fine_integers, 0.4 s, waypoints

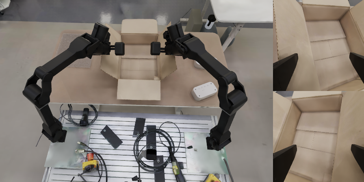R 433 -122 223, 55 36 -75, 23 -93 -28, 86. L 426 133 220, 58 -34 -74, -19 -94 28, 86. Camera -152 -21 904, 44 3 -90, 5 -100 -1
43304,-12221,22252,-26463,-1927,-8801,8600,42580,13319,21968,26556,-1312,9084,8600

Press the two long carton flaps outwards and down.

43400,-13729,20619,-26687,-1926,-8509,8600,42635,14508,19787,26815,-1232,8766,8600
